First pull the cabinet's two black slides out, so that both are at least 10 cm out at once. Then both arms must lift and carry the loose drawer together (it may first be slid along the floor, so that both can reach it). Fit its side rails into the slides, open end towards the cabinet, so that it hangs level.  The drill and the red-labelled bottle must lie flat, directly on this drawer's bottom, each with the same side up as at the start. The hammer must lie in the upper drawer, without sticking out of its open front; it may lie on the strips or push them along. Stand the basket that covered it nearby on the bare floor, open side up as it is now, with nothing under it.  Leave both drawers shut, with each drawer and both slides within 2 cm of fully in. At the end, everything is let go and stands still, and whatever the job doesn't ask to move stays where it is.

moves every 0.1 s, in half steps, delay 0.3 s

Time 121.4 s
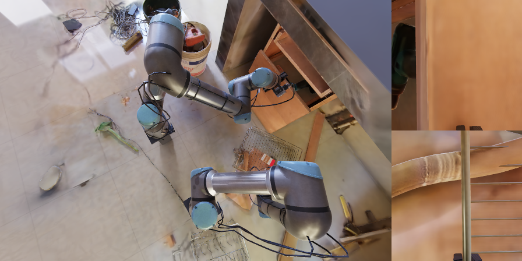C575 R617806243500600501544499590008 L615705373561571535438570465007

hold
L502498501
L505498503
L505498503
L507496504
L508498506
L508498506
L508498506
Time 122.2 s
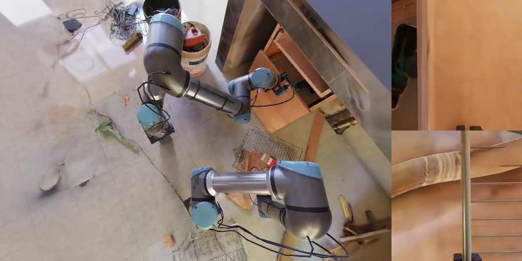C575 R617806243500600501544499590008 L615704373561571535439571465007

L507498504
L507496504
L505496503
L505496503
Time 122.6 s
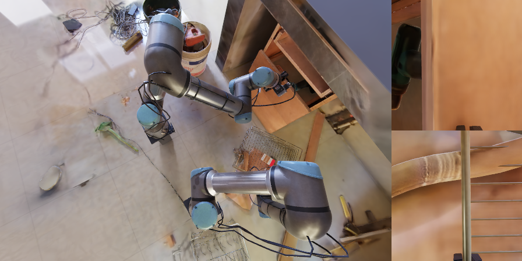C575 R617806243500600501544499590008 L616703374561571535439571465006

L505498503
L505498503
L504500505
L504500505
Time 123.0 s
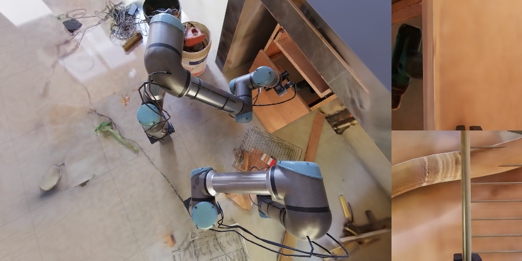C575 R617806243500600501544499590008 L616703374561571535438570465006

L504502505
L504504505
L505506503
L505508503
L505508503
L505508503
L504506505
L504506505
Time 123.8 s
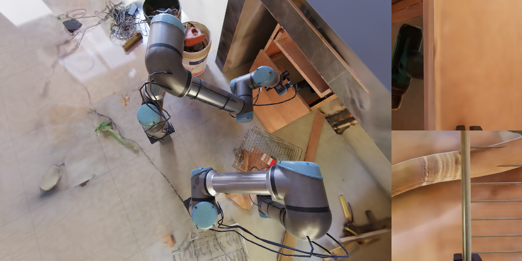C575 R617806243500600501544499590008 L617703374561571535439571465007

L504504505
L500500500
hold
hold
L497500498
L497500498
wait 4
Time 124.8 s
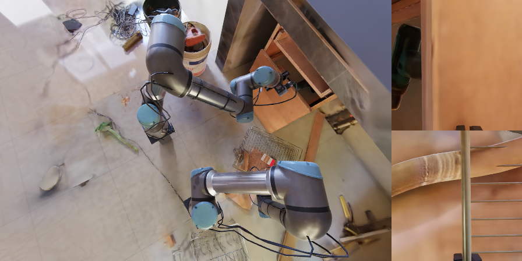C575 R617806243500600501544499590008 L617703374561571535439571465007

hold
R500486500 L488490497501506491500
R501470498 L474478492504510483500
R499446497 L452456500508522467500
R495428497 L433438506512532453500
R492414494 L431420546515542438517
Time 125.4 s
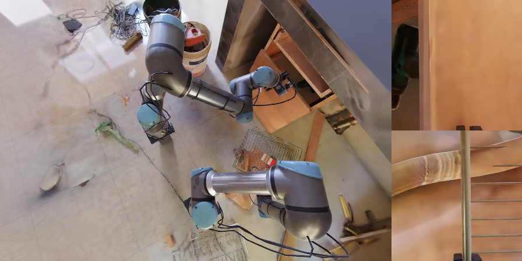C575 R617806243501600501544499590008 L617703374562570535439571465007

R491408496 L431408582519550428517
R482410498500504500493 L437398614521554421530
R473416501500506500493 L438394637522556416530
R451428506503516499493 L443400637523554419530
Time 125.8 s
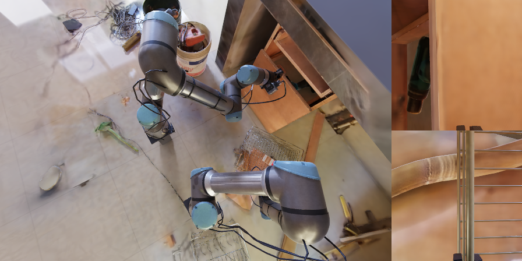C575 R617798243501600500544499590008 L611697375577557529449582475007

R430438511504524498493 L445406634522552423523
R399454522504534498493 L453424611520542437519
R374466531505542496493 L460442589517534449514
R364476549506544494493 L470464559512522467508
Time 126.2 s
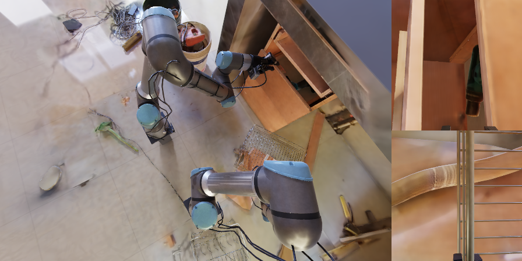C575 R614788243501600501547499588008 L604685390596526512475596490034

R359484565504544493493 L480480537508514481500
R363490587503540495493 L488492521504506491500
R368494605503536495493 L495496511503504495500
R376498622504530498493 L498500506
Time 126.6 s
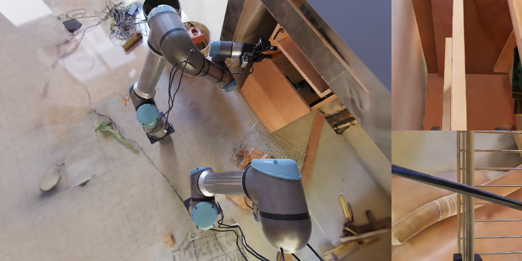C575 R600783246502600502560497580008 L600677402600503498497600499050

R383500633504526498493
R391502646504520498493
R395502656502516497493
R398504661501514498493
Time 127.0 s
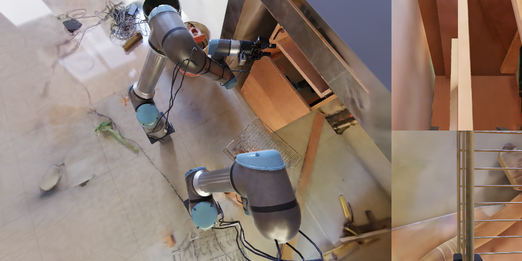C575 R585782258504600503572495569008 L599676403600500496500600500051

R402504666502514497493
R400506666501512498493
R400508669503512499493
R400508669503512499493
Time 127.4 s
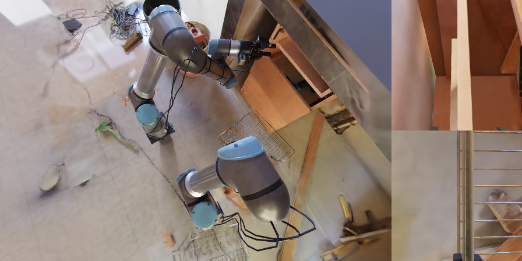C575 R572783276506600504577493564008 L599676404600500496501600501051

R400508669503512499493
R400508669501512498493
R400508669501512498493
R400508669501512498493
